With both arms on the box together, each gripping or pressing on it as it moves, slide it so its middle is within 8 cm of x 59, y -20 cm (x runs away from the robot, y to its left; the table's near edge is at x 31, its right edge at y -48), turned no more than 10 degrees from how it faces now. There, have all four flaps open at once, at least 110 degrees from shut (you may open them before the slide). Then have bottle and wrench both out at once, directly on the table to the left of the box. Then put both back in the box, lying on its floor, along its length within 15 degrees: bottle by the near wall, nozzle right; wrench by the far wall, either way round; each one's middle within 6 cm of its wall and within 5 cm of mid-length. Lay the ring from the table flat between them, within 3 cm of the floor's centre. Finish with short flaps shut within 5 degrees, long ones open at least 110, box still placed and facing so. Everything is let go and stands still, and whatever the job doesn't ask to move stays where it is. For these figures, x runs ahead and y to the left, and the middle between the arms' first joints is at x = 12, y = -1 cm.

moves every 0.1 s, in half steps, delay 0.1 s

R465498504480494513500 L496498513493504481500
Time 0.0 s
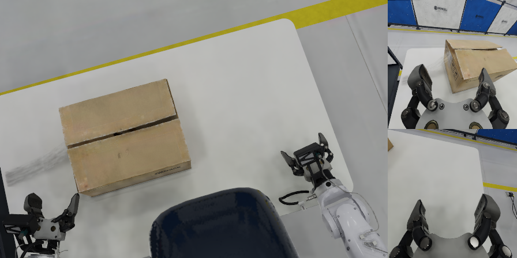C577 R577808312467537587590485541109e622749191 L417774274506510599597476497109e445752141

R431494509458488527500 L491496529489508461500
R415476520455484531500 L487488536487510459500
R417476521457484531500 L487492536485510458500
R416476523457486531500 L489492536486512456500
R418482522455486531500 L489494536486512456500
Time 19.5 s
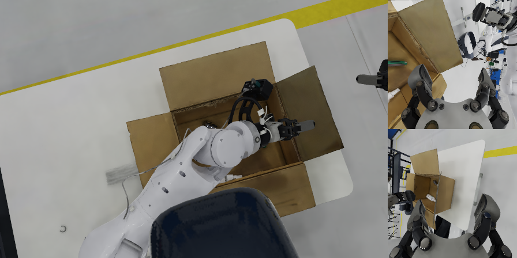C577 R607757343431562539573555541109e645716241 L562757311579552533560423480108e458738236

L432522469528542538500
L431526471526542539500
Re504488501 L433530472522542540500
Re504488501 L437536475518546539500
L438540477516546538500e488468511
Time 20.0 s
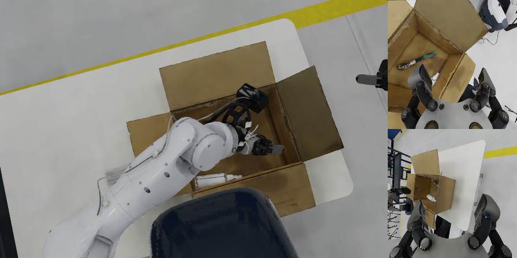C577 R607758343431561539572556541109e646715241 L545763303567572518565454440108e445726240

L436548483511546539500e500472513
L441550482508546538500
L442550485505546539500
L443550483505546539500
L444550485505546539500
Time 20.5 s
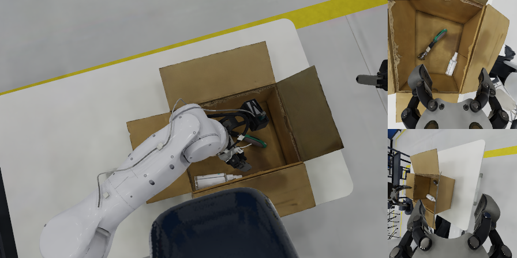C577 R607758343431562539573555541109e646715241 L529775298543590501544480412108e446718244

L442552485505546539500e521458519
L467532492503526524500e513466512
L486512498502508509500
hold
hold
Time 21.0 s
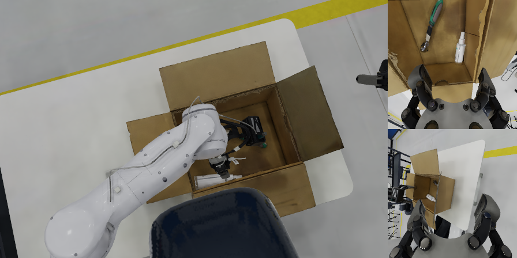C577 R607757343431562539573555541109e646715241 L520782296523597495524490403108e449713246

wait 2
L484538499497512510500
L466574500496526520500
L470598495495518517500
L484600491497508510500e530524498
L493602488e525530495
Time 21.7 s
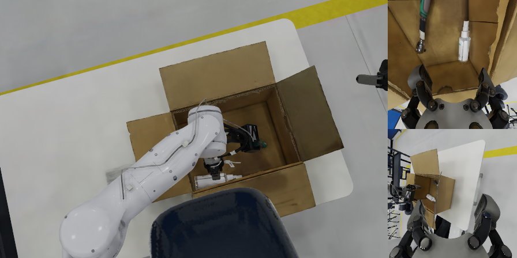C577 R607757343431562539573555541109e646715241 L516796296513599492512490401108e455716246

L496600486
L499594483
L499588481
L500568487
L498552491
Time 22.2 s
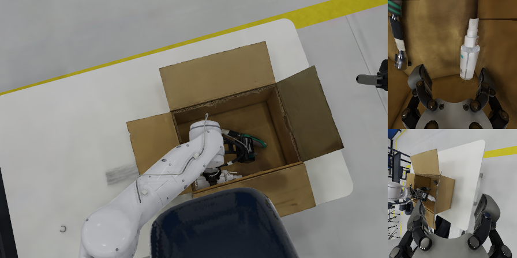C577 R607757343431562539573555541109e646715241 L515819293511599492511490401108e461724244

L501532498
L499522498
L501510498
L501506496
L501504498
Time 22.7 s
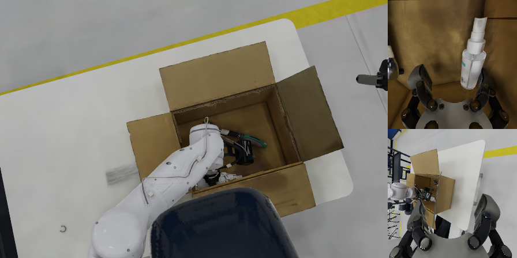C577 R607757343431562539573555541109e646715241 L515824293511599491511490401108e464727243

hold
hold
hold
hold
R500500500500500500460 L499502498500500500460
R500500500500500500460 L499502498500500500460
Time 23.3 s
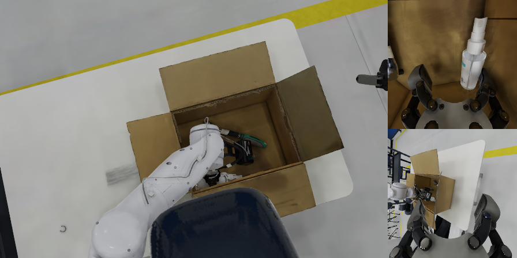C577 R607757343431562539573555541103e646715241 L516825292511599491512490401104e465727243

R500500500500500500460 L498500499500500500460
R500500500500500500468 L498498501500500500460
R500500500500500500480 L500498500500500500460
R500500500500500500491 L499498502500500500472
L499498502500500500484
